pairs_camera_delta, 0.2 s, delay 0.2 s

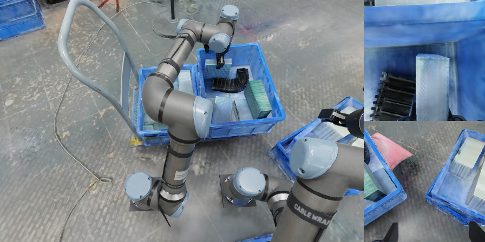R 473 11 597, 25 3 97, 88 41 -24, 88. L 197 -308 1082, 1 42 91, 0 -91 42, 33. Camera 1261, -1 -48 -88

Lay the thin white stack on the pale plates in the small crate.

R: position x=+0 y=+0 z=+0 grip=+1 | L: position x=-6 y=-33 z=-119 rotation rx=+0.8 ry=+4.4 rz=+7.4 grip=-33
